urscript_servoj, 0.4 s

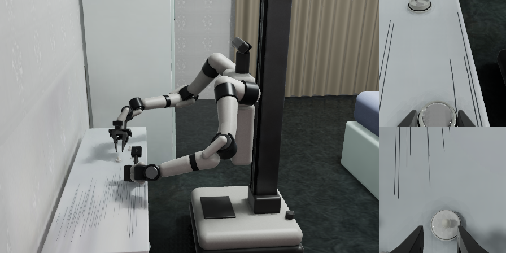R joints -31 27 -30 -88 2 22 -68, 584 -22 53, 4 73 -68, 100 -6 -1, 24. L joints -15 49 -22 -87 22 -13 -78, 494 155 12, -4 -89 -45, -100 5 0, 28. Torso joints 243. Base. Camera 410 1812 826, -8 -94 -34, -100 8 0
servoj([-0.5492, 0.4662, -0.5259, -1.5394, 0.0269, 0.3833, -1.1912]) # right
rq_move(188) # right
servoj([-0.2642, 0.8554, -0.3852, -1.5185, 0.3910, -0.2299, -1.3543]) # left
rq_move(177) # left
set_torso([0.243])
set_base([0.000, 0.000, 0.0000])

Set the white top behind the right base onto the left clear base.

servoj([-0.5653, 0.4527, -0.5007, -1.4676, -0.0014, 0.3348, -1.2204]) # right
rq_move(189) # right
rq_move(190) # left
set_base([0.000, 0.000, 0.0005])
